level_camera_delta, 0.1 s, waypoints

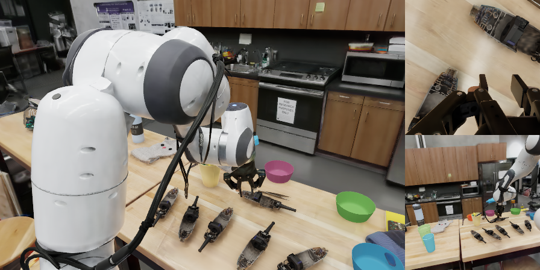R 124 580 746, 14 98 16, 99 -13 -11, 35. Camera 676, -2 43 90, 100 4 0

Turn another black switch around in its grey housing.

R517498525510525504499
